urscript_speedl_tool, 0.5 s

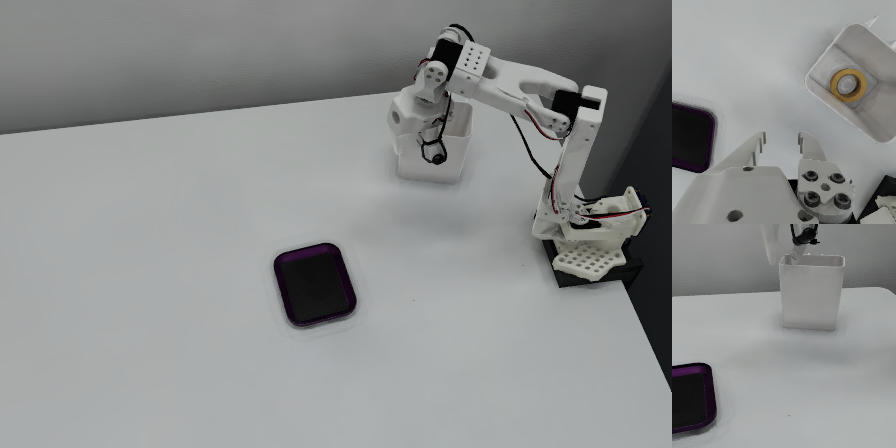R 92 686 586, -15 99 7, 87 10 48, 25. Camera 810, 0 83 56, 100 0 0

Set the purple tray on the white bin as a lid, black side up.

speedl(in_tool([-0.050, -0.076, 0.030, 0.08, -0.01, -0.71]), a=5)
rq_move(199)
